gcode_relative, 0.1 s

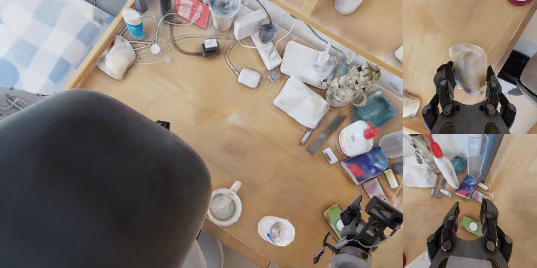R 367 -403 132, 85 0 -52, -1 -100 0, 49. L 209 110 58, 24 -47 -85, -90 -44 -1, 69. Camera 163 -72 1056, 14 9 -99, 54 -84 0

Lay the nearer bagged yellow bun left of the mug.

T1 G91 G1 X0.0 Y0.0 Z0.0 A0.0 B0.0 C0.0 S49.7
T2 G91 G1 X-1.7 Y-11.4 Z0.0 A-0.3 B0.2 C-2.1 S66.9
